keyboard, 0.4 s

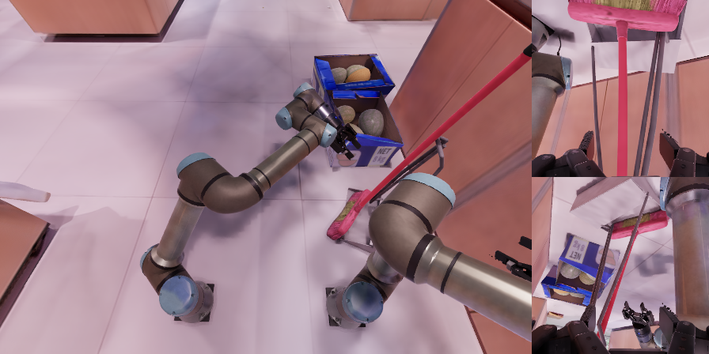R 553 513 150, -24 57 79, -91 14 -38, 68. L 341 666 567, 67 43 -61, 62 13 77, 70. Camera 1058, 0 83 56, 100 0 0

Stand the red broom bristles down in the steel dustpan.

esc
